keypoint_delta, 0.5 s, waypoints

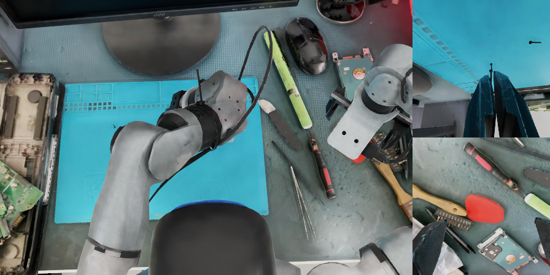R 234 730 269, -4 99 -10, -79 3 61, 81. L -69 807 320, -55 83 10, -24 -4 -97, 1. Camera 851, 0 94 33, 100 0 0

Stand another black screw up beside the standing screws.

R500496501502503500495500506 L495496504496497511493495502
